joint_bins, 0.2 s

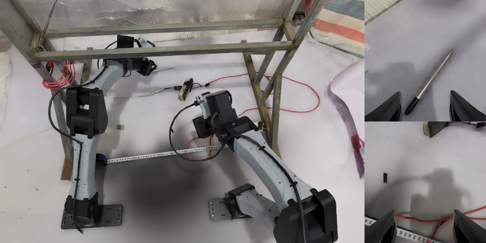R joints 19 63 45 -34 -2 -3, 280 -147 136, 55 23 -80, 38 -92 0, 59. L joints -13 143 121 -23 20 19, 615 54 74, 57 -48 -67, -64 -77 0, 49. Camera -86 -48 826, 47 -3 -88, -6 -100 0

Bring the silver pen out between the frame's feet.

128 128 128 128 128 128 156 128 132 134 125 128 128 125
